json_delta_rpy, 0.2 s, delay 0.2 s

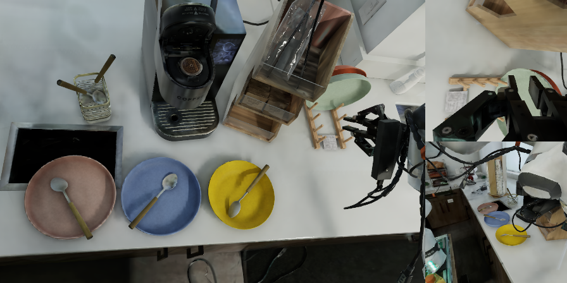R 609 -372 225, 60 22 -77, 77 12 63, 22. Camera 300 201 864, 36 -27 -89, -10 -96 25

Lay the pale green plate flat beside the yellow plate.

{"arm": {"position": {"x": 32.6, "y": -28.4, "z": 3.4}, "rotation": {"roll": 2.4, "pitch": -5.6, "yaw": -5.3}}}
